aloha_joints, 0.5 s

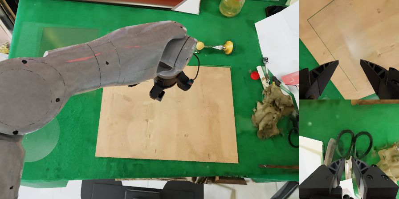R joints -158 61 60 -65 -43 -28 -43, 387 -536 16, -5 0 -100, -1 100 0, 18. L joints -12 -94 35 -61 -43 27 -63, 461 -57 59, 0 0 -100, -90 43 0, 68. Camera 190 -35 750, 31 3 -95, 8 -100 0
[-0.217, -1.647, 0.614, -1.065, -0.750, 0.469, -1.099, 0.76, -2.756, 1.071, 1.050, -1.132, -0.751, -0.492, -0.750, 0.20]

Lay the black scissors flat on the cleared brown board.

[-0.237, -1.238, 0.588, -1.250, -0.718, 0.644, -1.058, 0.31, -2.442, 1.152, 0.911, -1.469, -0.792, -0.400, -0.705, 0.00]
